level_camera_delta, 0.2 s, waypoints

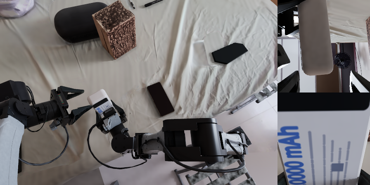R -136 619 170, -53 6 85, 85 -2 53, 67. L -184 510 165, 73 51 46, -52 -2 85, 62. Camera 708, 0 94 35, 100 0 0

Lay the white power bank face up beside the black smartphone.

R533490515490502503460 L467493473499504507501
